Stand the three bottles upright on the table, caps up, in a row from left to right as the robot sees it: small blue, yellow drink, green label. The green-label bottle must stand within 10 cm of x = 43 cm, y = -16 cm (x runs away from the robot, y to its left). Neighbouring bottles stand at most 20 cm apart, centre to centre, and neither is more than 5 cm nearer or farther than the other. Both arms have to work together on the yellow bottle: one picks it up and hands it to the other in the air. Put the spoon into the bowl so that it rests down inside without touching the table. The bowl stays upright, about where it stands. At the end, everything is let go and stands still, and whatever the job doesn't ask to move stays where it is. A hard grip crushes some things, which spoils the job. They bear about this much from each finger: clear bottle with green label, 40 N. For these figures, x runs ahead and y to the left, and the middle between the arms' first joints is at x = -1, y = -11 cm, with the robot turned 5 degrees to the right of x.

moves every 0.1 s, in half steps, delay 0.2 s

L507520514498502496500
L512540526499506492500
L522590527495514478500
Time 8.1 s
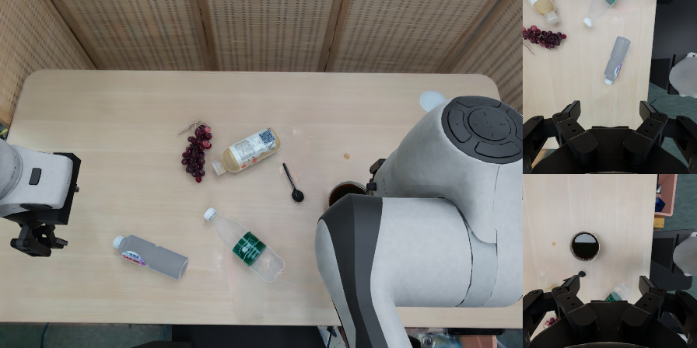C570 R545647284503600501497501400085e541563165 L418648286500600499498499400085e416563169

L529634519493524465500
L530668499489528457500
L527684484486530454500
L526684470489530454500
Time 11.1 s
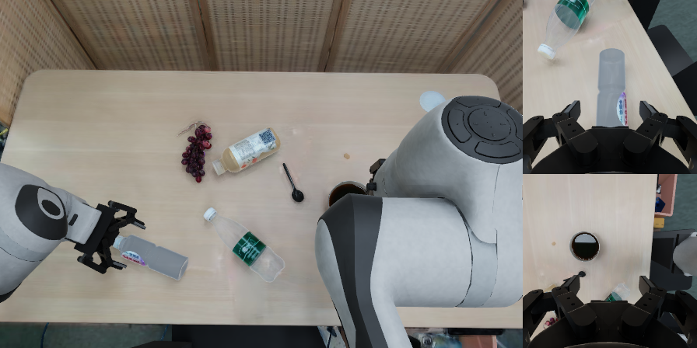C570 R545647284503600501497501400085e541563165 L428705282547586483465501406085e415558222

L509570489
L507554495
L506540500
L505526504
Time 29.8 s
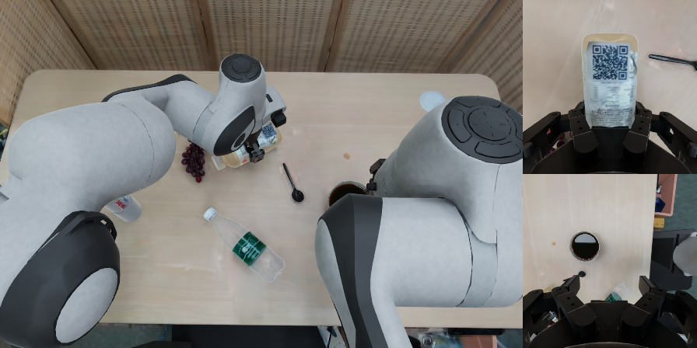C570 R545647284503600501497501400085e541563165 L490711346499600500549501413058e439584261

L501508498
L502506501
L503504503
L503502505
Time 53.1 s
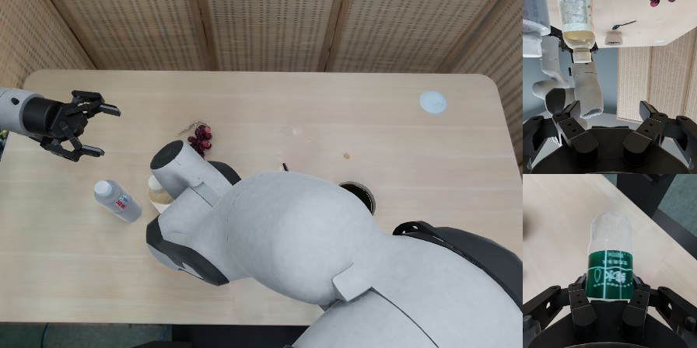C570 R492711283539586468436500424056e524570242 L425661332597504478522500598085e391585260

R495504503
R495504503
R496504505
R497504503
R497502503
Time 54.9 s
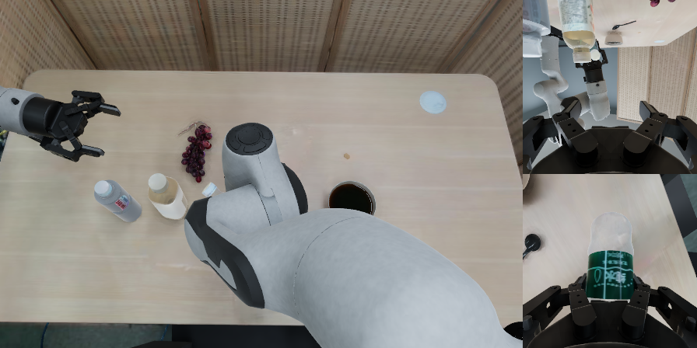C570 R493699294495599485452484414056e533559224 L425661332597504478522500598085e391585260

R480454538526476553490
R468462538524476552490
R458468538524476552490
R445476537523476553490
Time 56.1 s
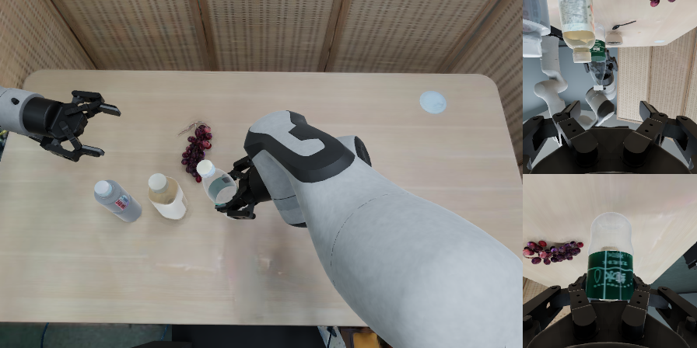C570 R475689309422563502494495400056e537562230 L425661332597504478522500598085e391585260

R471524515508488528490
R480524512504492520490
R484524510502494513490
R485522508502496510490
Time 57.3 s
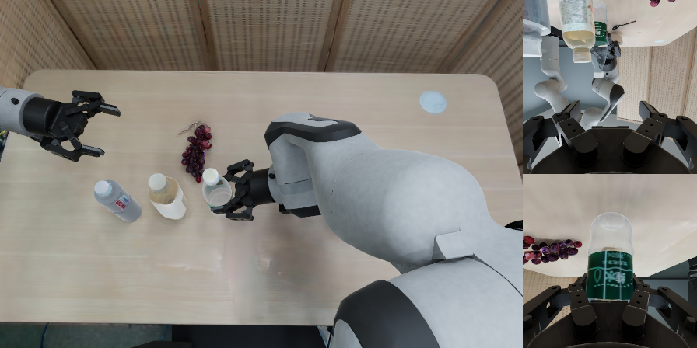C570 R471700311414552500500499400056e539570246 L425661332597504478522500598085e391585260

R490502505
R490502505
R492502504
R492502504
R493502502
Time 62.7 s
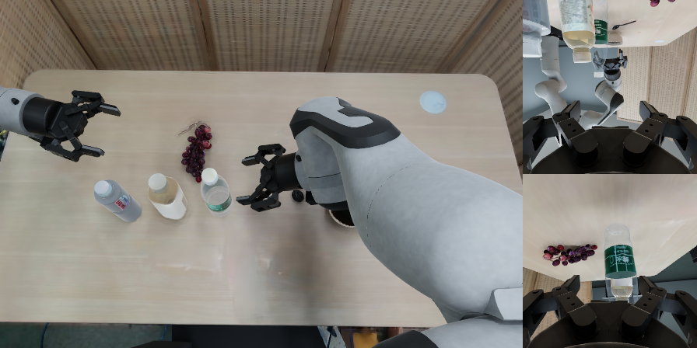C570 R488689317420560506487492401084e541563235 L425661332597504478522500598085e391585260

R552496565478542455460
R553508571479542456460
R553518577479544456460
R551534572479544456468
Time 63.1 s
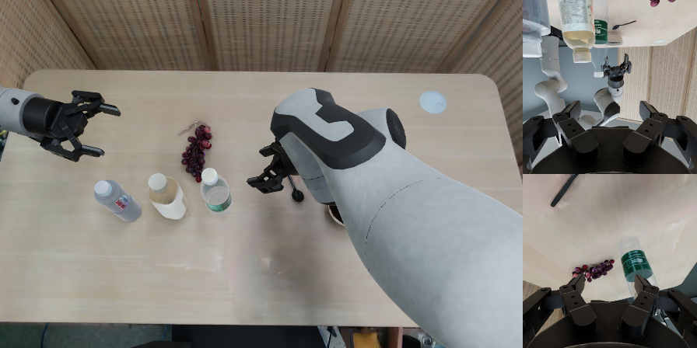C570 R498685325441580512461484409063e539561229 L425661332597504478522500598085e391585260

R550550568480544459477
R543572555480544459486
R539588544480544459495
R529600530478542458500
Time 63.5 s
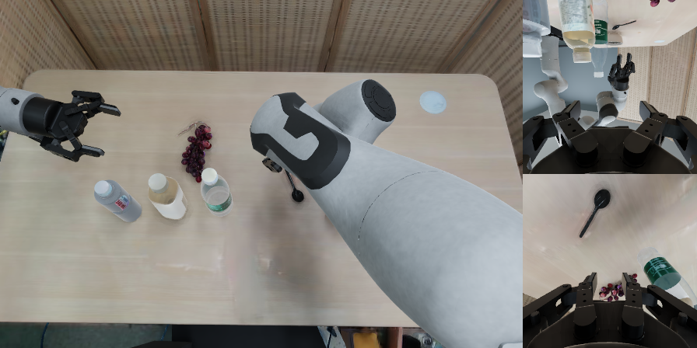C570 R507688331463592512439485422032e538562231 L425661332597504478522500598085e391585260

R522602521480542459500
R511594518483538462500
R506586518487534466500
R500572521489526472500
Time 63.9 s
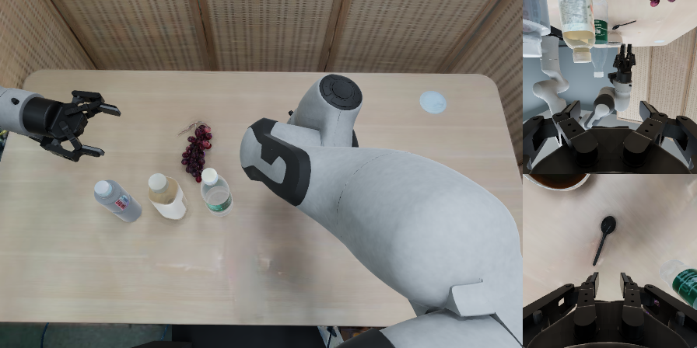C570 R513699331483598505423490437032e535565238 L425661332597504478522500598085e391585260

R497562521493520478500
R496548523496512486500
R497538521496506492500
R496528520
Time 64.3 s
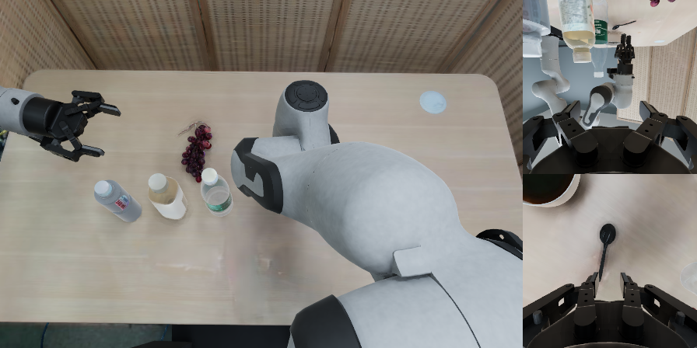C570 R513708331497600501414498449032e530569243 L425661332597504478522500598085e391585260

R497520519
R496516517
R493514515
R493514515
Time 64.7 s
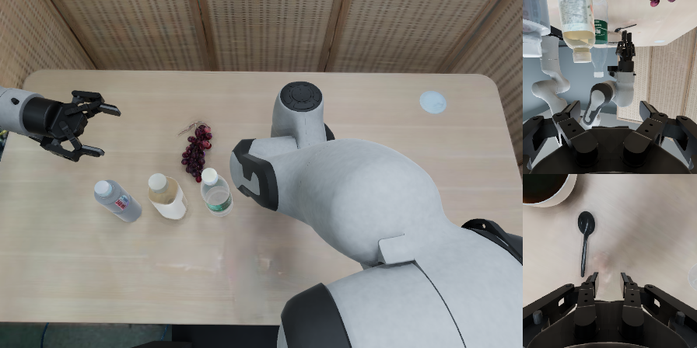C570 R514710332499600500412499452032e529571245 L425661332597504478522500598085e391585260

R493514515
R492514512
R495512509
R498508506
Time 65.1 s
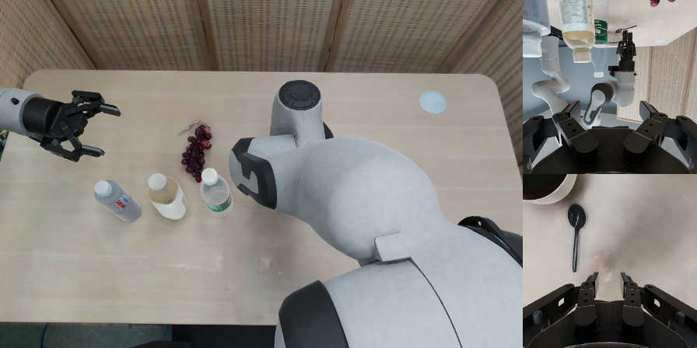C570 R513711333499600500413500451032e528572246 L425661332597504478522500598085e391585260

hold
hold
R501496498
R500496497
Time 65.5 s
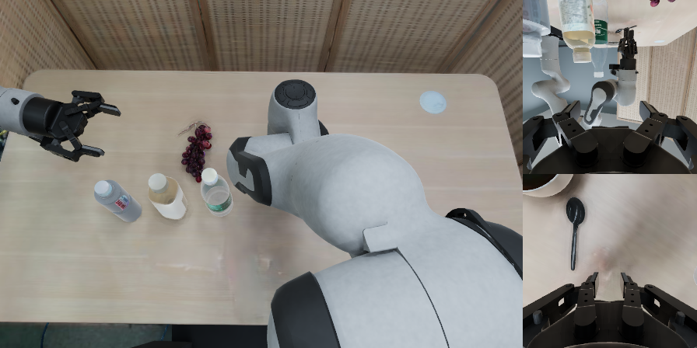C570 R513713334500600500413500451032e527573248 L425661332597504478522500598085e391585260

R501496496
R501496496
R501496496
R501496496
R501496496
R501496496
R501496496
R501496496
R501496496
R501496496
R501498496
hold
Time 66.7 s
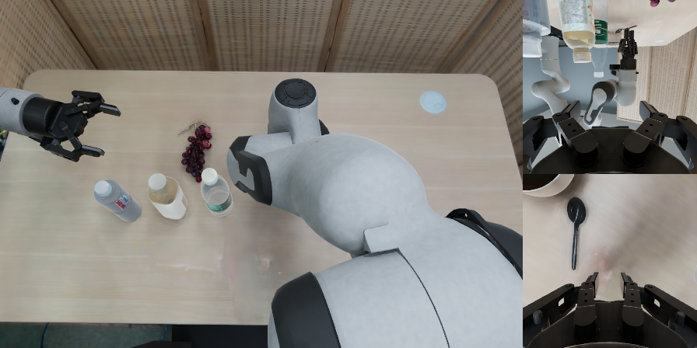C570 R513712334500600500413500451032e527573248 L425661332597504478522500598085e391585260

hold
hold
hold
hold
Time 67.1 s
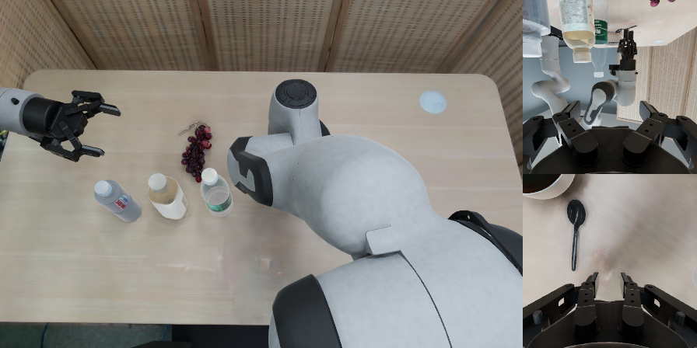C570 R513712333500600500413500451032e527572247 L425661332597504478522500598085e391585260

hold
R520488504500504500500
R542476507500510500500
R573476510500516500500
R596482511500522500500
R587498509500522500500
R570514507499518502500
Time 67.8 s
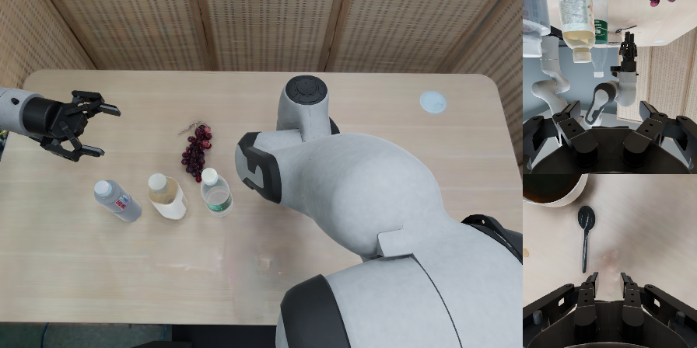C570 R521709335501600500410501456032e530571247 L425661332597504478522500598085e391585260

R534522503499512502500
R509524502500506503500
R493522505
R491520508
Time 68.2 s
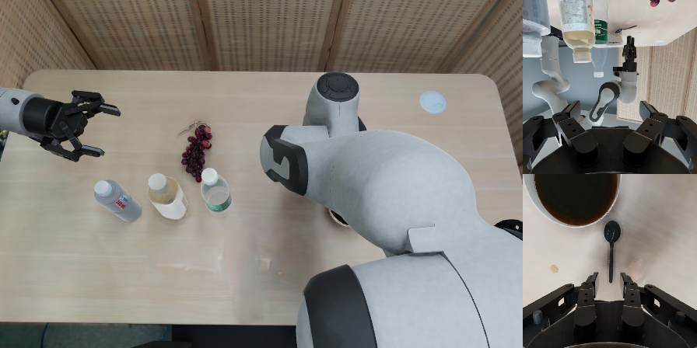C570 R531710335501600500407501463032e533571247 L425661332597504478522500598085e391585260

R489518509
R490518512
R490516512
R491516511
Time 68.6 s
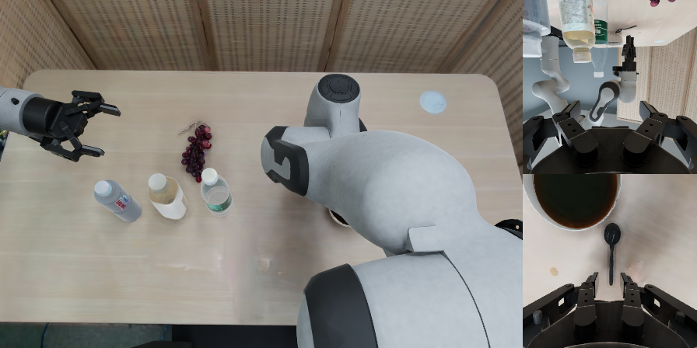C570 R531710334501600499407501463032e533571247 L425661332597504478522500598085e391585260

R492512512
R497506510
R498502509
R499498507
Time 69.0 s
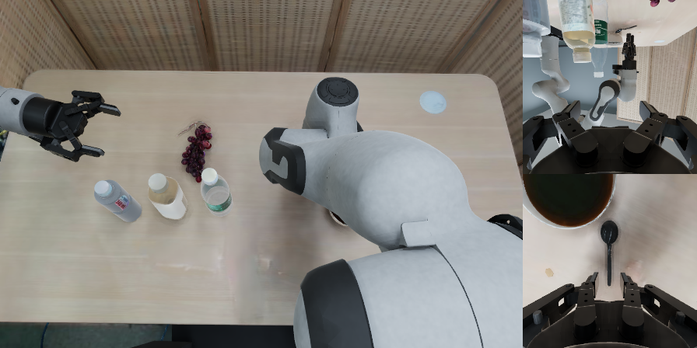C570 R530713335500600500407500464032e532572248 L425661332597504478522500598085e391585260

R500496506
hold
hold
hold
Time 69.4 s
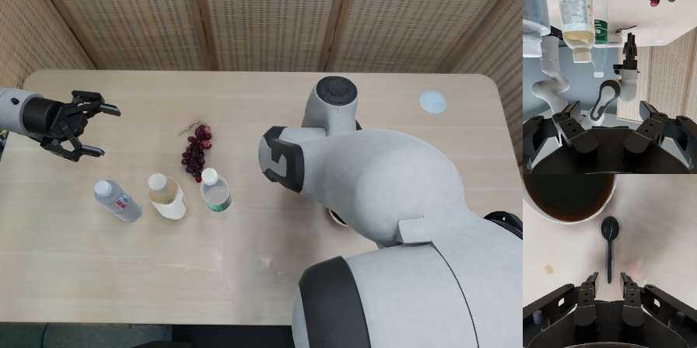C570 R530712336500600501407500464032e532573249 L425661332597504478522500598085e391585260

R501500496
R501500496
R501500496
R501500496
R501500496
R501500496
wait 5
R501504498
R502510501
R500514503
R500518506
R499520507
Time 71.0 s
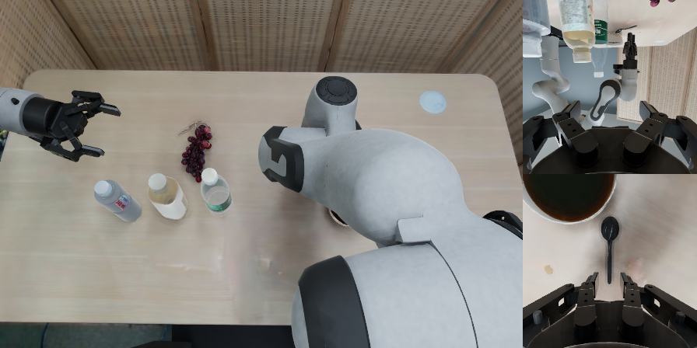C570 R530713335500600500407500464032e532573249 L425661332597504478522500598085e391585260

R499518510
R498518512
R497520516
R497518519
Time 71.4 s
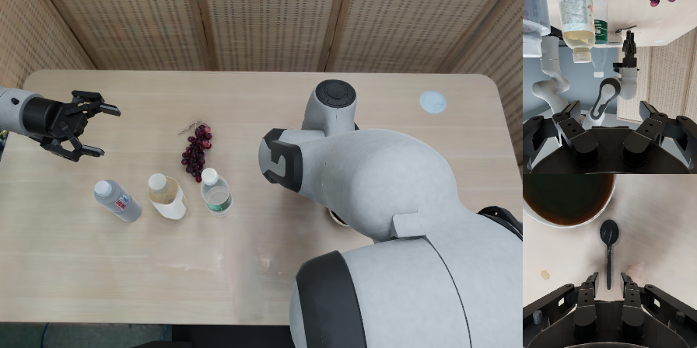C570 R530716334500600498407499464032e531574250 L425661332597504478522500598085e391585260

R496520520
R496522520
R496520520
R496520520
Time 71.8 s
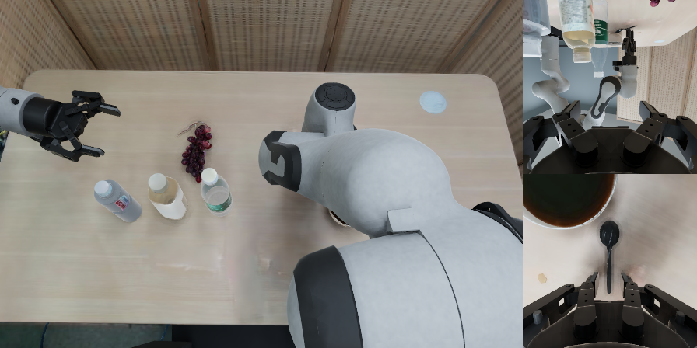C570 R531718334500600498407500464032e531575251 L425661332597504478522500598085e391585260

R495518522
R495518522
R495520522
R496520520
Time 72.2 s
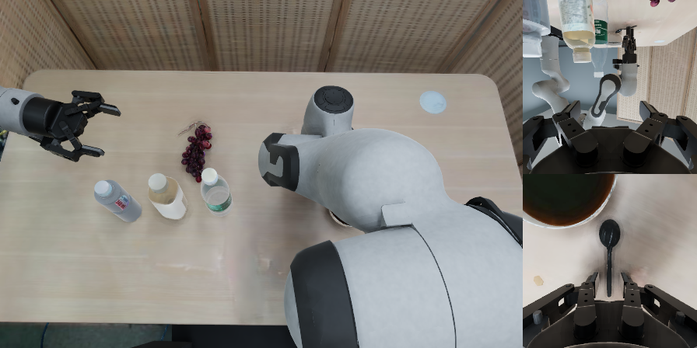C570 R531720334501600498407500464032e531576253 L425661332597504478522500598085e391585260

R496522520
R496524520
R500500500500500500500
hold
R500498500
hold
R500500500500500500490
R500502500500500500490
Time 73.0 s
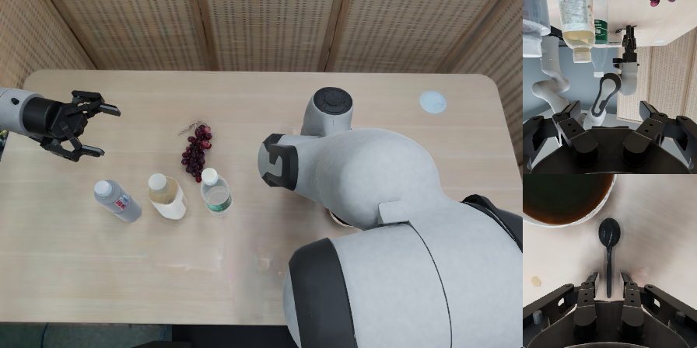C570 R531721334501600498407500464032e530577253 L425661332597504478522500598085e391585260

R498502499500500500471
R494502498500498500478
R493504496500498500480
R493504496500498500489
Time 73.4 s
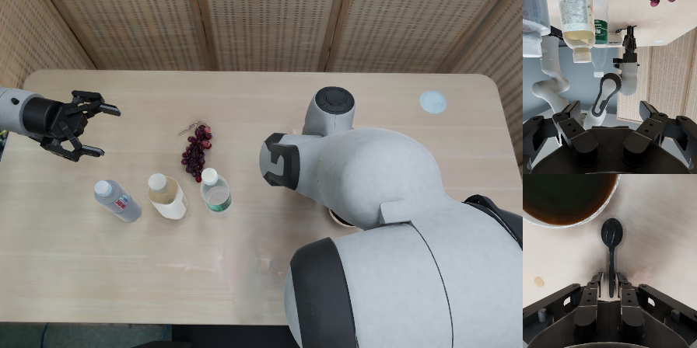C570 R532721334501600498407500464016e531576253 L425661332597504478522500598085e391585260

R493504496500498500493
R493504496500498500493
R493504496500498500493
R493504496
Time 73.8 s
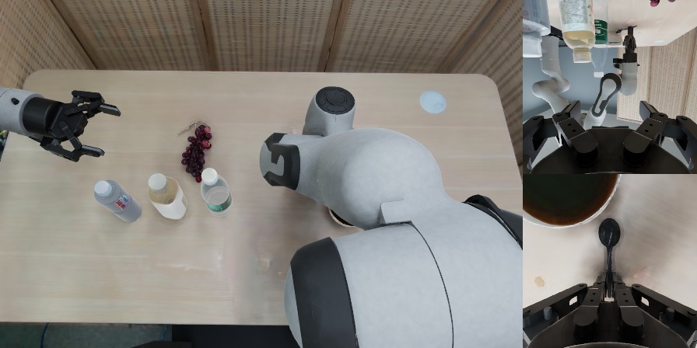C570 R532721334501600498407500464007e531576253 L425661332597504478522500598085e391585260

R493504496
R493504496
R493504496
R488488498
R485472503
R479442506
R478414510
R484388513506490505493
R492372512511482509493
R508374499517468517493
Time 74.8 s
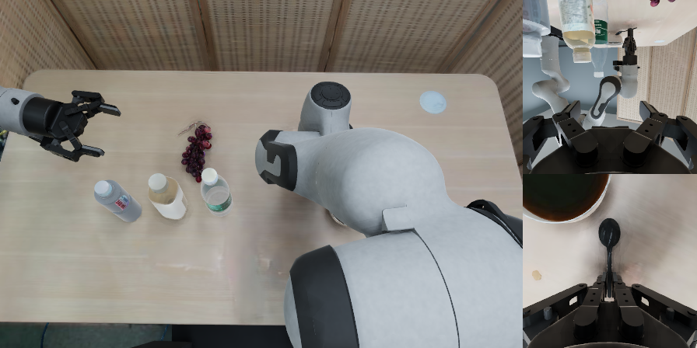C570 R528716335500600498407499462007e531574250 L425661332597504478522500598085e391585260

R521380484522456521493
R535398462523452525493
R545410447525450526493
R554426430528450526493
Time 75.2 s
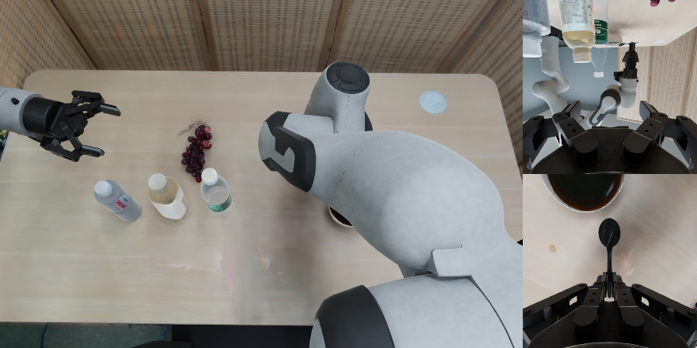C570 R527700337492600505415495447007e535567241 L425661332597504478522500598085e391585260

R559438421528452526493
R560454414527452523493
R558466407527452523493
R548484410526452522493
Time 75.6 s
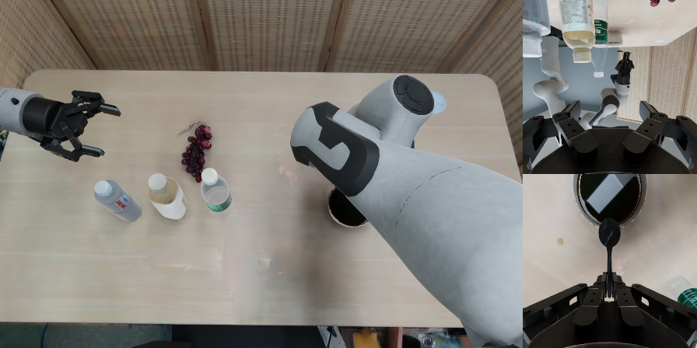C570 R536690328473596512435492424007e542561228 L425661332597504478522500598085e391585260

R543496413526454522493
R532514428524458521493
R527526444522460521493
R514538468517472514493
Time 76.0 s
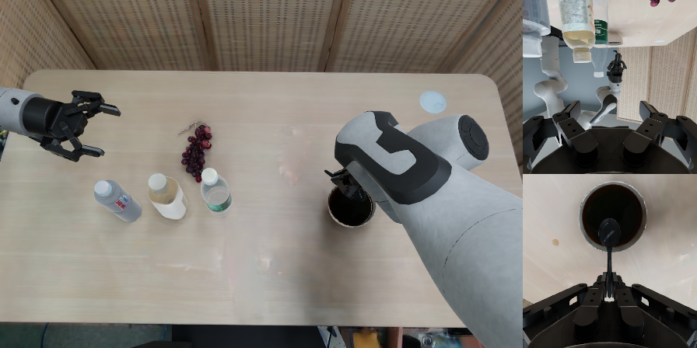C570 R542691317461591515454495411007e545558222 L425661332597504478522500598085e391585260

R508546491511484509493
R503554503506492505493
R504558508
R505552512
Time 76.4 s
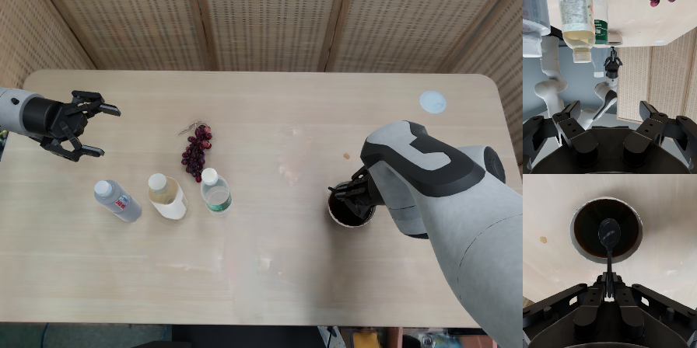C570 R544697310452586515468499405007e547559224 L425661332597504478522500598085e391585260

R509546518
R509534521
R510524522
R512514520504504495493
